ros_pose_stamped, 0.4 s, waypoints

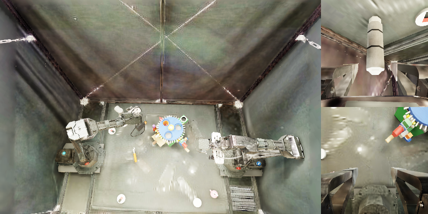R -1 -254 275, 0 29 -96, 100 0 0, 51. L 276 250 139, 45 54 -71, -77 64 0, 53. Camera -223 0 1250, 44 0 -90, 2 -100 1
right_pose: {position: {x: -0.0007, y: -0.2543, z: 0.2751}, orientation: {x: -0.701, y: -0.698, z: -0.104, w: 0.104}}
right_gripper: {position: 0.0514}
left_pose: {position: {x: 0.2760, y: 0.2499, z: 0.1393}, orientation: {x: -0.390, y: 0.837, z: 0.164, w: 0.346}}
left_gripper: {position: 0.0535}

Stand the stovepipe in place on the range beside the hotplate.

right_pose: {position: {x: -0.0007, y: -0.2543, z: 0.2751}, orientation: {x: -0.700, y: -0.699, z: -0.104, w: 0.104}}
right_gripper: {position: 0.0517}
left_pose: {position: {x: 0.2947, y: 0.2730, z: 0.1110}, orientation: {x: -0.390, y: 0.838, z: 0.161, w: 0.345}}
left_gripper: {position: 0.0531}
